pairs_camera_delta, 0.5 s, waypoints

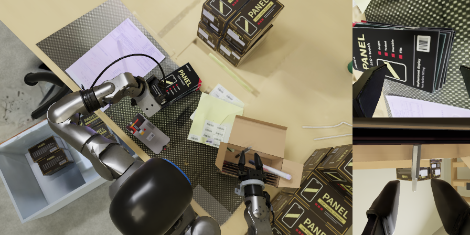R 216 110 785, 7 -79 61, -99 -11 -3, 33. L -70 -74 874, 42 10 90, -77 57 29, 77. Camera 916, 0 -20 -98

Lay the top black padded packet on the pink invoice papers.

R: position x=+5 y=-28 z=-41 rotation rx=-2.9 ry=-1.8 rz=-4.3 grip=+1 | L: position x=+0 y=+0 z=+0 grip=+1
